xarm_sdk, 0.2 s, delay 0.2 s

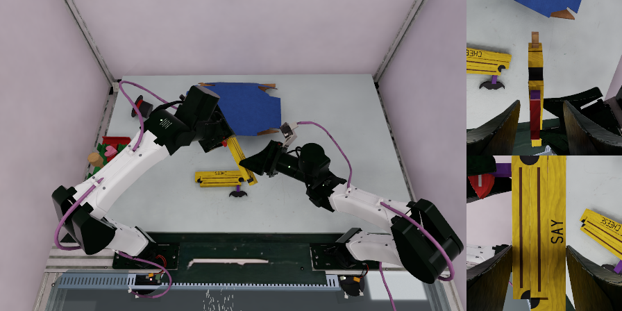R 235 -10 201, 49 87 -10, 45 -34 -83, 55. L 283 53 257, 57 -33 -75, 24 -80 54, 47. Camera -163 11 941, 49 3 -87, 0 -100 -3
right.set_servo_cartesian([235.1, -10.1, 200.6, -96.7, -33.7, -25.7])
right.set_gripper_position(561)
left.set_servo_cartesian([283.3, 52.6, 256.6, 143.9, -22.4, 32.2])
left.set_gripper_position(479)

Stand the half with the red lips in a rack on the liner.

right.set_gripper_position(144)
left.set_servo_cartesian([287.0, 50.3, 238.2, 146.6, -22.4, 30.6])
left.set_gripper_position(474)
